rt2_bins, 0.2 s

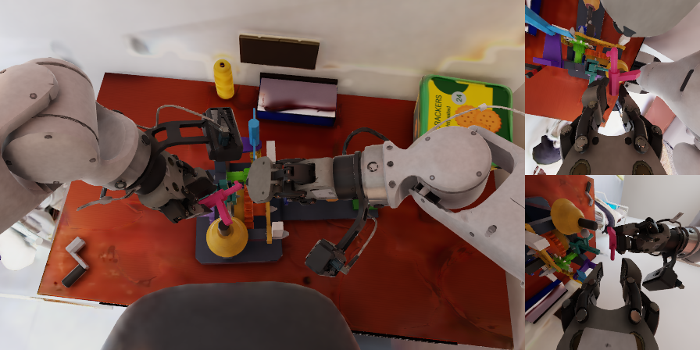R 354 -18 337, 5 92 -39, -8 39 92, 31. L 338 64 307, -5 -44 -90, -94 -27 19, 15. Camera 167 -24 852, 37 0 -93, 0 -100 0

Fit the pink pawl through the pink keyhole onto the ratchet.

0 128 133 126 128 128 128 187 128 128 128 128 128 128 255
